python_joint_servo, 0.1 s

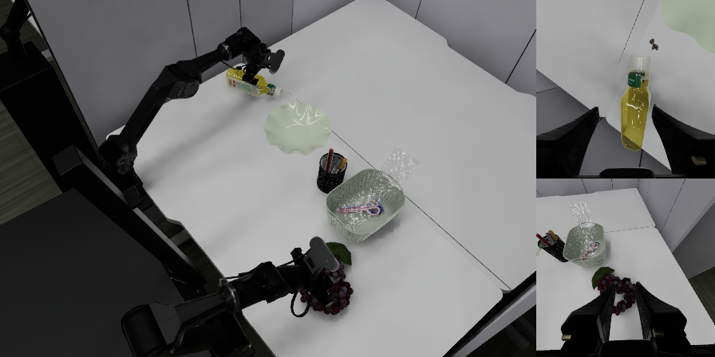R joints -3 53 -27 -2 22 2, 264 -329 219, 76 -6 -65, -10 -100 -2, 31. L joints 7 144 -136 9 65 65, 571 421 101, 32 19 -93, -80 -47 -37, 85. Camera -105 -611 1259, 32 46 -83, 82 -57 0
right.servo_j([-0.046, 0.924, -0.478, -0.030, 0.390, 0.035])
right.gripper.move(0.031)
left.servo_j([0.130, 2.518, -2.380, 0.165, 1.143, 1.132])
left.gripper.move(0.085)

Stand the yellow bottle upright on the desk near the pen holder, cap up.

right.gripper.move(0.032)
left.servo_j([0.145, 2.534, -2.419, 0.175, 1.183, 1.155])
